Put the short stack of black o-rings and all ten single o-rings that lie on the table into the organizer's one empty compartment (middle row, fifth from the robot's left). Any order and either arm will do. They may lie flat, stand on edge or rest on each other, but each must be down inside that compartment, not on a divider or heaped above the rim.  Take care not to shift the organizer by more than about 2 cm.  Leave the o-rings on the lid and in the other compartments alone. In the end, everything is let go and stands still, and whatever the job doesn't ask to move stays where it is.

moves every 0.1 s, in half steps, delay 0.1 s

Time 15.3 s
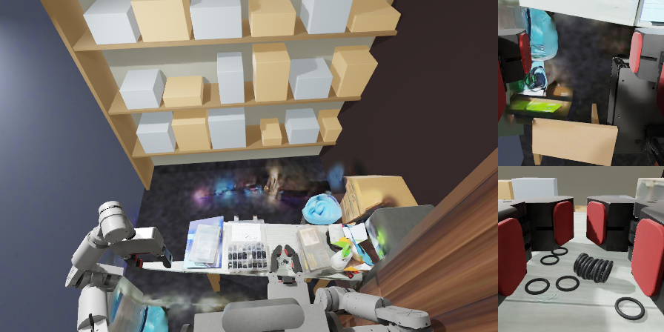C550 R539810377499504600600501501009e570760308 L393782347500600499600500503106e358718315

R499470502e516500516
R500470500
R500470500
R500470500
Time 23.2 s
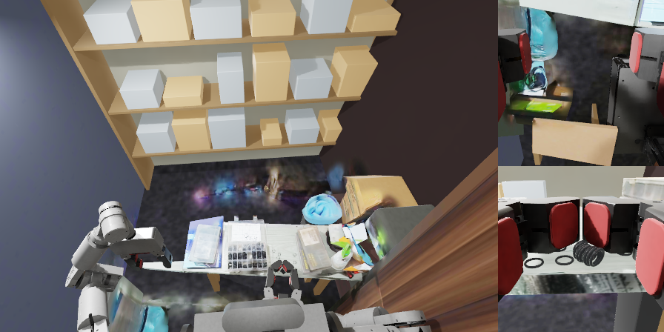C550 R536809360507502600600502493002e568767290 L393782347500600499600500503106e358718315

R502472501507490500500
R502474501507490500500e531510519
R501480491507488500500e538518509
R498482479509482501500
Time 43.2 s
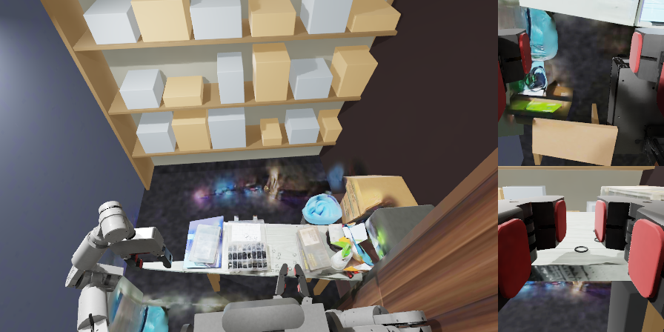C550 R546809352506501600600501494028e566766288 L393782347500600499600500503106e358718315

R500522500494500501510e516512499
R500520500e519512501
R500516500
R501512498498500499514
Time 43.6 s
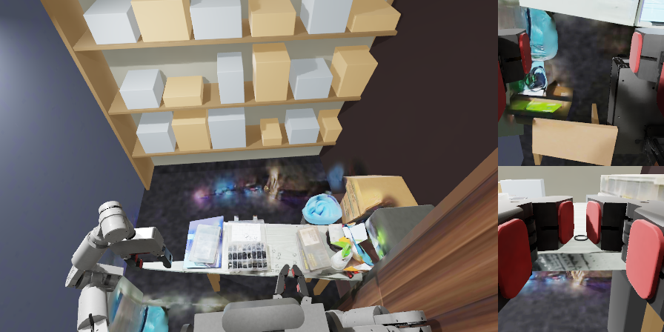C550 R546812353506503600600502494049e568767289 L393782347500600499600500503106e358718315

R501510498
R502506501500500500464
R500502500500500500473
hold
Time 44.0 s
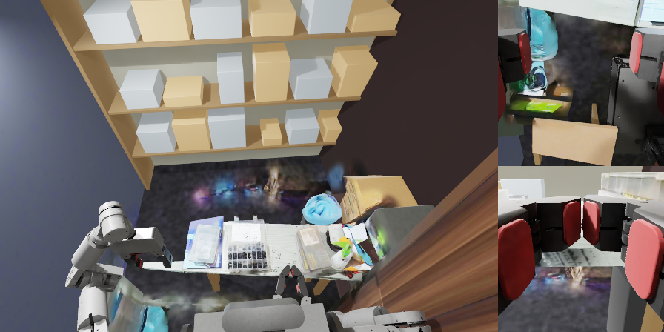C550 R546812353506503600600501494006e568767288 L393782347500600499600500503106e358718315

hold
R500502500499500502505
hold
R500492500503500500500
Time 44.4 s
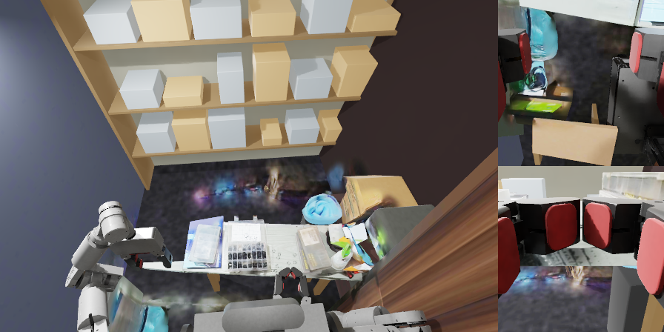C550 R546812353505503600600501495002e568768288 L393782347500600499600500503106e358718315

R500482500506500499500
R500474500507500500500e512510496
R500472500508500499500e515510496
R498472499510500500500
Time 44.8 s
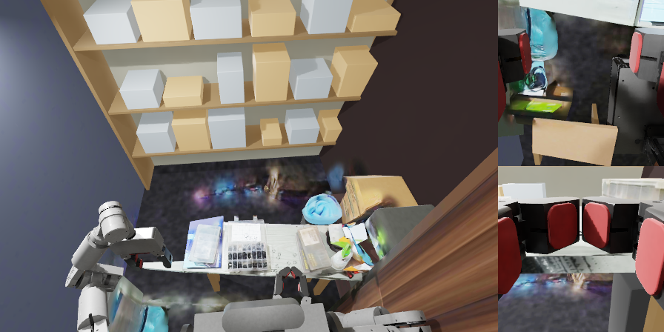C550 R546810353505500600600502495002e569768288 L393782347500600499600500503106e358718315

R501472498507500500500
R500470500507500500500
R500470500508500499500
R500482500506500499500
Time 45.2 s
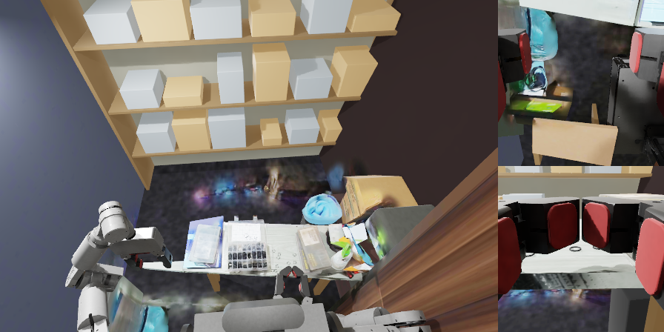C550 R547805352506495600600502494002e570769287 L393782347500600499600500503106e358718315

R500494500
Re510506500
Re510506500
hold
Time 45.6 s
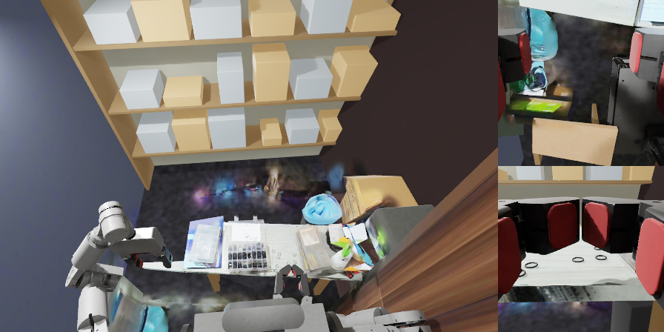C550 R546802353506493600600502494002e570769287 L393782347500600499600500503106e358718315

hold
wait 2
R416510490495478504500e489492502
R258518447487432505500e467478506
R227512416487422505500e463472508
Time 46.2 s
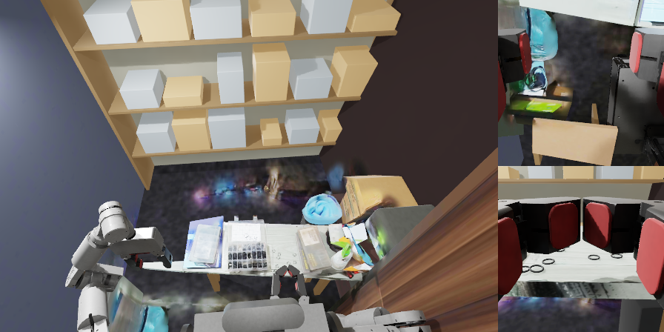C550 R524805348484498599599503516002e569768287 L393782347500600499600500503106e358718315

R365502444494460501500e482486502
R470496486500490500500
hold
hold
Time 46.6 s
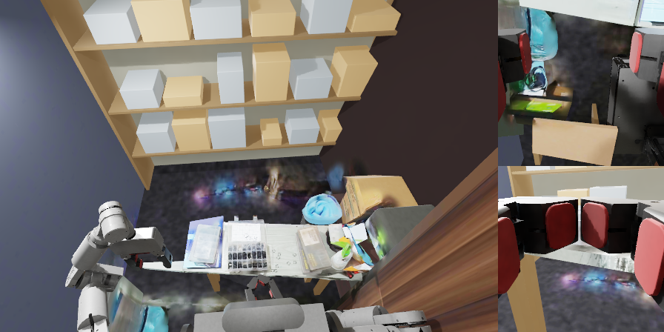C550 R506805340466500594594505534002e565766287 L393782347500600499600500503106e358718315

hold
hold
R499500502499500502540
R499502502496500502540
R500504500496500502540
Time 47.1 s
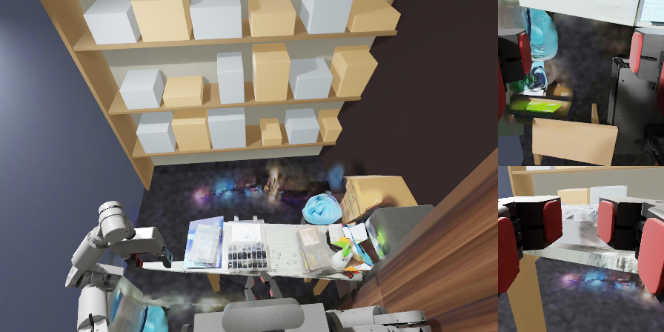C550 R506805341466501594594506534046e566766288 L393782347500600499600500503106e358718315

R500506500499500502540e517512500
R500508500497500500540e523516499
R502510501497500500527
R500510500496500502509
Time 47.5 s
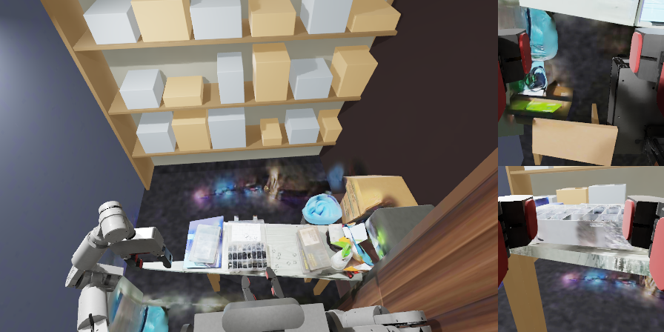C550 R506805342466501594594507534102e568767289 L393782347500600499600500503106e358718315

R500512500
R500506500e518512495
R500508500e521514495
R500508500
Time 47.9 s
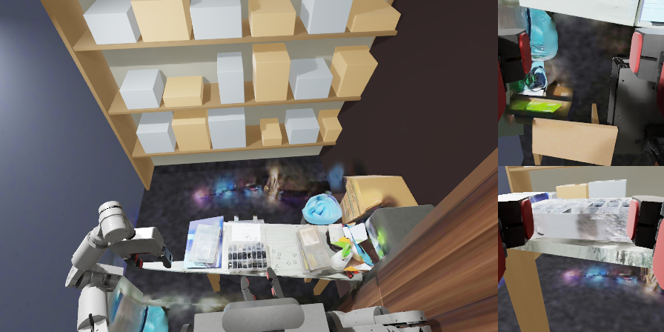C550 R506807342466502594594508533106e570768288 L393782347500600499600500503106e358718315

R500508500
R500508500
R500506500
R500504500e517512493
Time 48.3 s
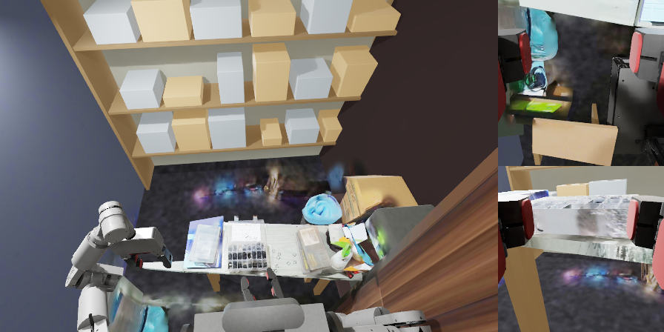C550 R506809342466502594594508534106e571770287 L393782347500600499600500503106e358718315

R500504500e520514492
R501506498
R500506497
R500506500
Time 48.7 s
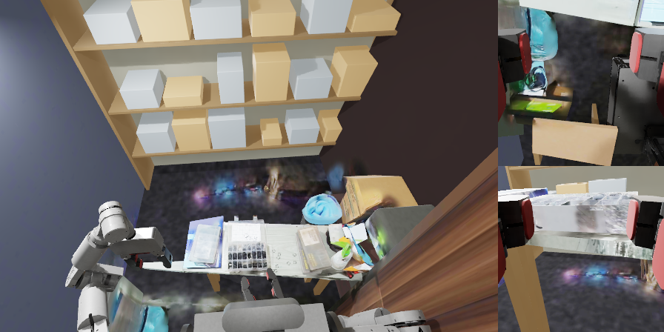C550 R506810342466502594594508533106e574771287 L393782347500600499600500503106e358718315

R500506500
R500504500
R500504500e516510492
R500504500e519512491
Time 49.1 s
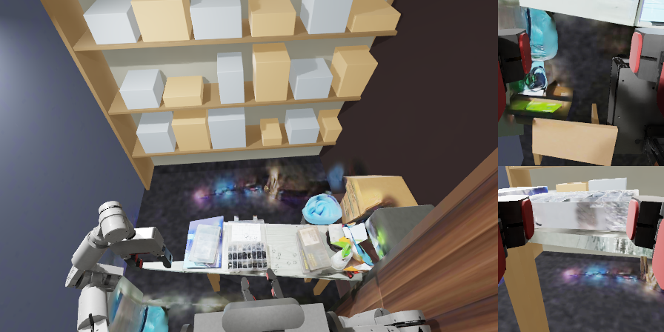C550 R506811342466502594594508533106e574772286 L393782347500600499600500503106e358718315

R498506499
R500506500
R500506500
hold
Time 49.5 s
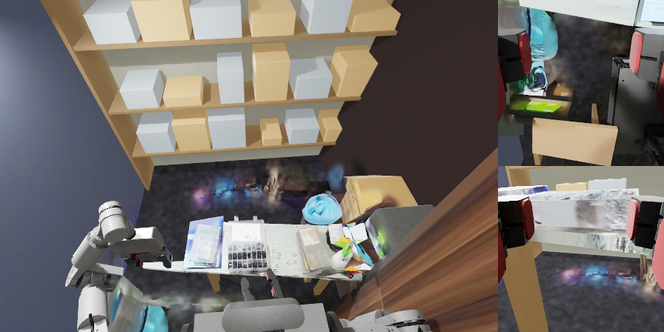C550 R506811342466502594594507533106e576773285 L393782347500600499600500503106e358718315

hold
hold
hold
R505500506e497496508
R519500518498500503500e493490527
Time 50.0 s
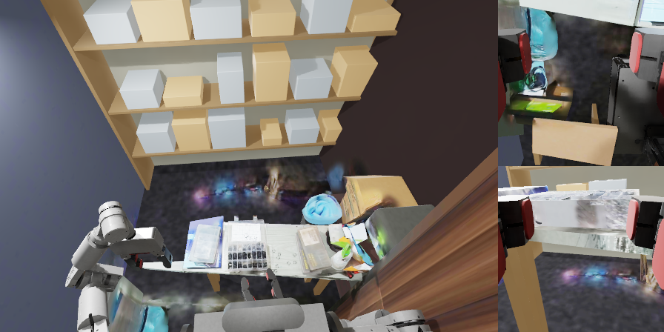C550 R506811342466502594594507534105e576773286 L393782347500600499600500503106e358718315

R533502530e492484539
R529500525500502500500e494486530
R500500500500500500500
R500500500500500500500
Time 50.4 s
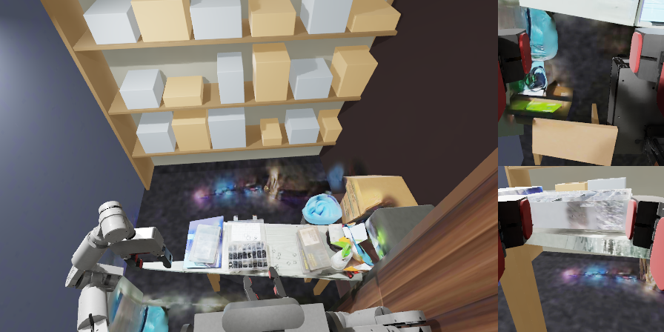C550 R510811345466502594594507533106e575771289 L393782347500600499600500503106e358718315

R510508510
R508502503
hold
hold
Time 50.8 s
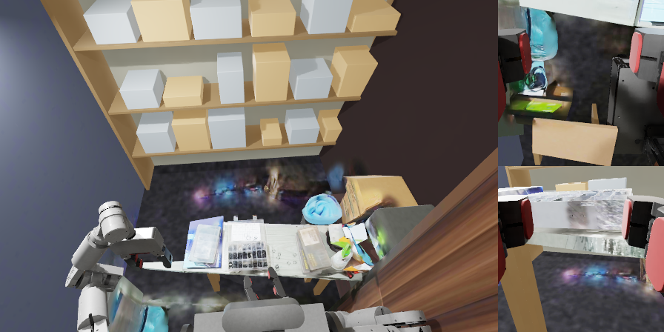C550 R509811344466502594594508534106e574770289 L393782347500600499600500503106e358718315

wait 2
R502490497
R500478493
R511478495502498497500
R520480497506498495500
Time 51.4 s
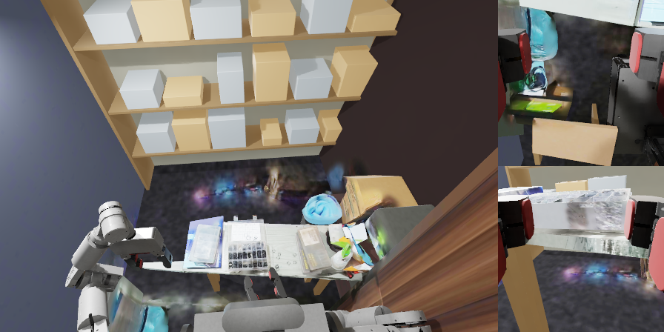C550 R510809343465503594594509534106e575771291 L393781347500600499600500503106e358718315

R524482497507498493500e530512506
R522484496507496493500e535512510
R522484496506496495500
R514488498
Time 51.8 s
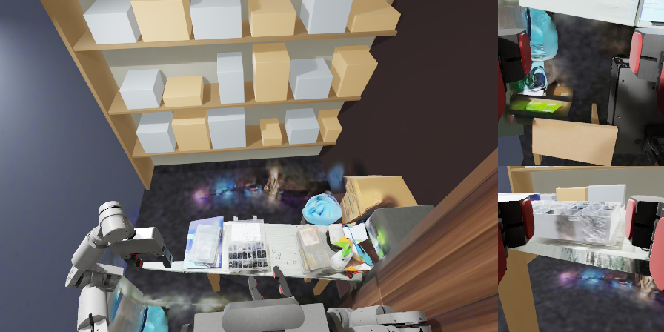C550 R515806342464501593593503536106e579772293 L393781347500600499600500503106e358718315

R512494501504498498460
R515496503503498500460
R515498503503498500460e532510503
R513496502503498500460e533512501
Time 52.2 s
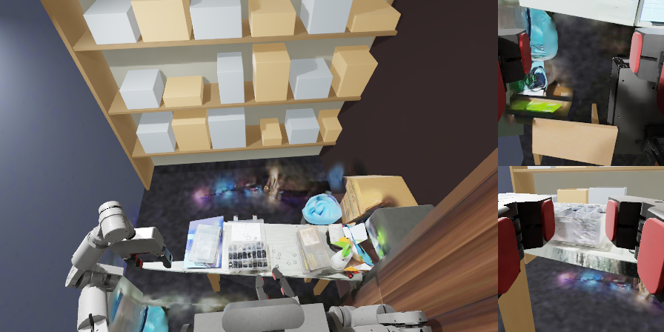C550 R518805343463499593593502537047e582772294 L393781347500600499600500503106e358718315

R513498499503498500486
R513500502503498500492
R510498502
R509498501
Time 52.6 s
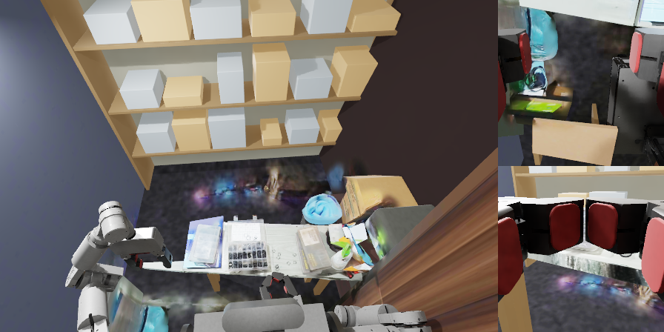C550 R521805343461498592592501539001e587774295 L393781347500600499600500503106e358718315

R507498500502498501505
R507498500e524508497
R506498502e526508498
R506498502
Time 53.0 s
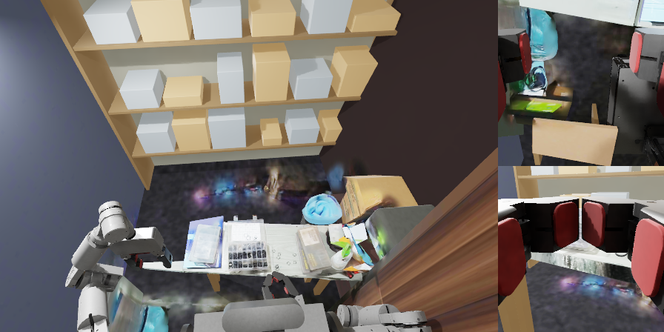C550 R522804344460496592592503540002e590774295 L393781347500600499600500503106e358718315

R504498501503500500500
R504498501
R504498501
R504498501e519504501
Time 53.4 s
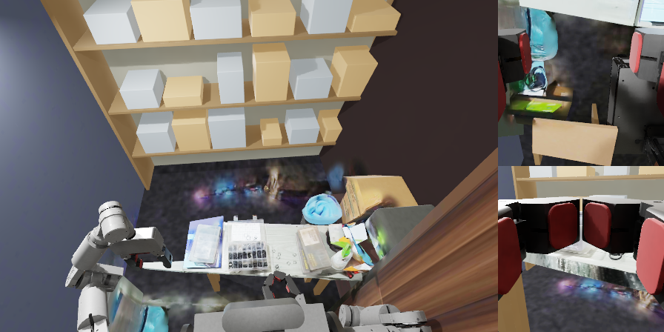C550 R523804344461495592592502539002e592775295 L393781347500600499600500503106e358718315

R506498499501498498500e522504501
R506500499
R504500501
R504498501503498500500
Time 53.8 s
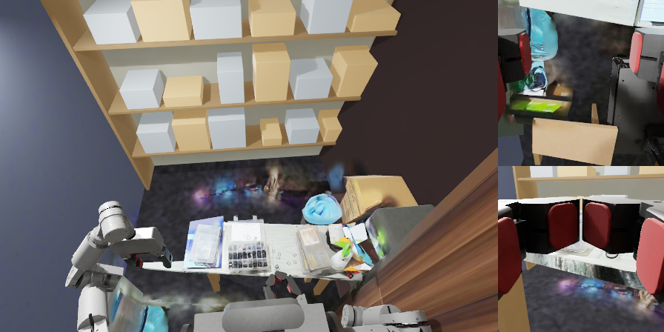C550 R525804344460495592592502540002e594775295 L393781347500600499600500503106e358718315

R504498501
R504500501
R500500500500500500500
R500500500
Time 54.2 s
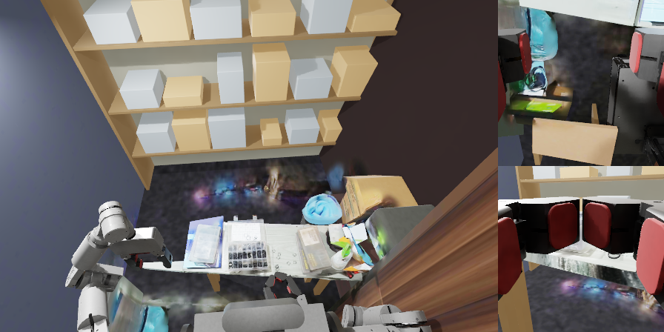C550 R524804343459495591591502541002e595775295 L393781347500600499600500503106e358718315

R494504501
R493502500
R496500499
hold
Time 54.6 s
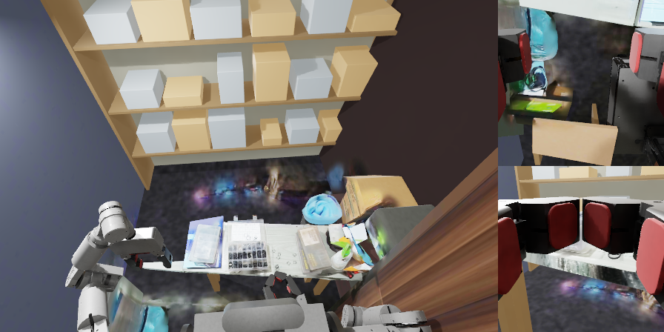C550 R524804344459494591591503541002e594775295 L393781347500600499600500503106e358718315

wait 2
R500500500e496498502
R500506500498500499500e487496505
R501512498496500499500e475490507
R503514500494500501500e464486509
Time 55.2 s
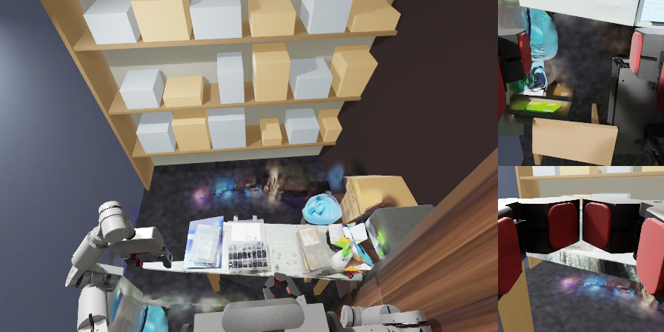C550 R524806343459497591591503541002e591774295 L393781347500600499600500503106e358718315

R507508505e459484510
R509500509503500500500e457482509
R511490512507500497500e458480507
R512482514508500499500e463482508
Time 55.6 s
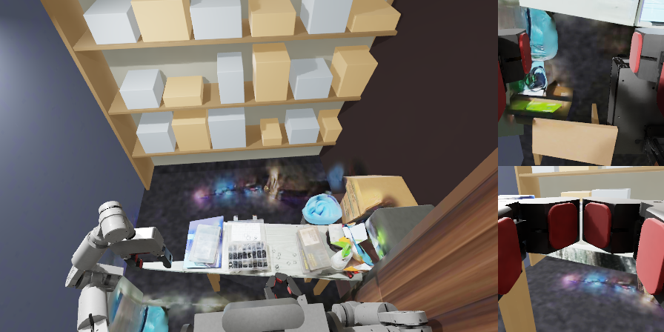C550 R525807344459497591591504541002e584772297 L393781347500600499600500503106e358718315

R510478514508500499500e473484508
R506484509e484490506
R502494504e493496503
hold
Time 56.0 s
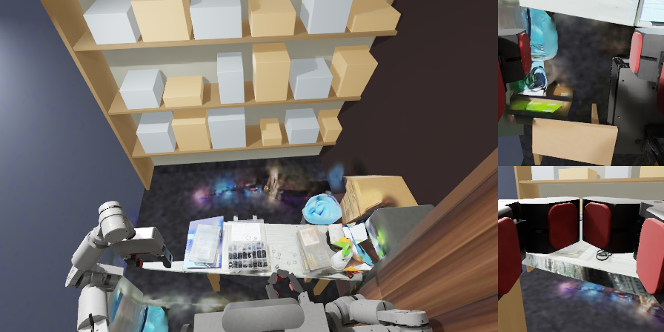C550 R527804346459493591591501541002e579769298 L393781347500600499600500503106e358718315

hold
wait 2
R500502500e497498500
R500508503494500501500e487492505
R502514504490500500500e471482509
